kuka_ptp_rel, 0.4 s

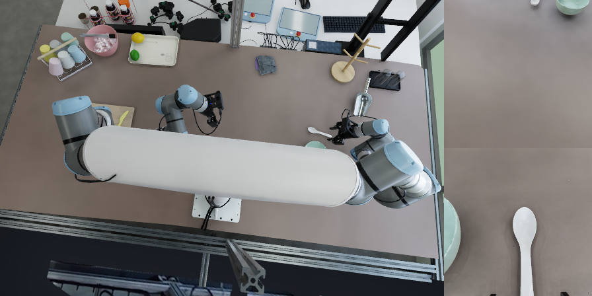R joints 63 -89 57 10 145 -10, 421 -620 30, 11 55 -83, 98 -19 0, 70. L joints -31 -125 -123 -90 -111 -2, 357 47 305, 10 -41 -91, -97 -24 0, 87. Camera -177 -19 1624, 27 2 -96, 11 -99 1

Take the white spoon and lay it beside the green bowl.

R: PTP_REL {A1 2.70, A2 -1.69, A3 3.72, A4 -3.70, A5 2.49, A6 -1.99}
R: GRIP(70.2)
L: GRIP(87.6)
